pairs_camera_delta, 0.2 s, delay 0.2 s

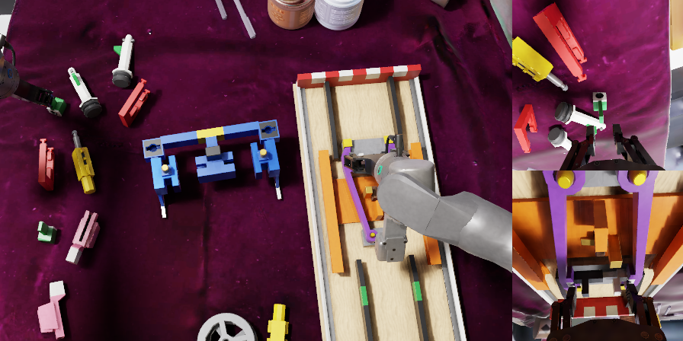R 195 -23 1121, -4 -20 98, -100 8 -3, 62. L -362 -119 1120, 8 8 99, -95 -29 10, 23. Camera 1113, 0 -32 -95

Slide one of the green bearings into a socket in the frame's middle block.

R: position x=+0 y=+0 z=-1 rotation rx=+0.1 ry=+0.0 rz=+0.0 grip=+2 | L: position x=+1 y=-1 z=+7 rotation rx=+0.1 ry=+0.3 rz=+0.4 grip=-2
